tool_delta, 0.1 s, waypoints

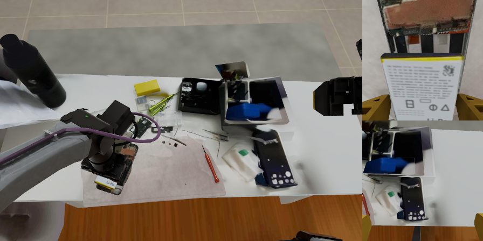R 335 411 252, -2 88 47, 100 0 5, 93. L -163 679 176, -4 100 -5, 95 2 -32, 58. Camera 719, 4 90 44, 100 -4 0

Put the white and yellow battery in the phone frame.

R500500500 L503507488498506495494
